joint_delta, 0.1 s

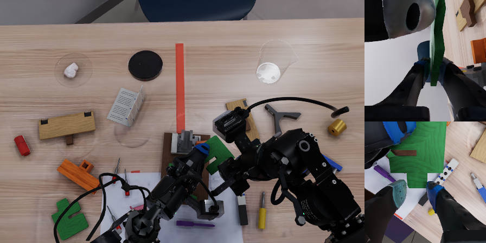R joints 23 31 -37 93 48 3 -79, 270 -91 120, 10 31 -95, 57 -80 -20, 23. L joints -14 -16 62 64 69 19 13, 319 -48 113, 78 -60 -20, -11 17 -98, 6. Camera 125 2 814, 33 -1 -94, -3 -100 0

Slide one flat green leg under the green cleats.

R500500500500500500500492 L500500500500500500500494
